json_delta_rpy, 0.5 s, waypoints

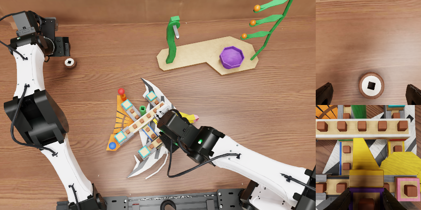R 233 3 115, 40 29 -87, 58 -81 0, 31. L 582 396 124, 56 -2 -83, -5 -100 0, 76. Camera 44 46 888, 34 -2 -94, -6 -100 0

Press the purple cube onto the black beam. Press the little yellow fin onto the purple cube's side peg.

{"right": {"grip": 0.00}, "left": {"position": {"x": -6.5, "y": -2.2, "z": -52.7}, "rotation": {"roll": -0.1, "pitch": 5.1, "yaw": 3.6}}}
